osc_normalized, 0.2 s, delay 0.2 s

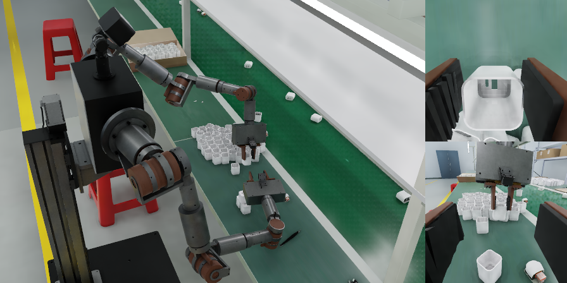R 476 -120 151, 22 98 0, 98 -22 0, 50. L 536 87 87, -14 -32 -94, -99 4 13, 36. Camera -241 -1458 1342, 30 77 -56, 93 -37 0

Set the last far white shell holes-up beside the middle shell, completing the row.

[-0.001, 0.000, 0.005, 0.000, 0.001, 0.013, -0.39, -0.020, -0.059, 0.029, -0.059, 0.073, 0.074, 0.17]
